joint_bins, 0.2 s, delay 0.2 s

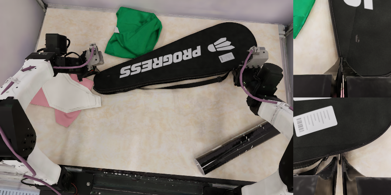R joints -5 114 60 21 -11 -7, 501 -329 26, 82 10 -56, 13 -99 0, 5. L joints 5 115 79 -34 44 68, 433 252 46, 30 -67 -68, -93 -35 -6, 0. Camera 154 23 771, 25 2 -97, 10 -99 0

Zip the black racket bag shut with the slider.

130 127 127 129 130 129 0 128 128 128 128 128 128 0
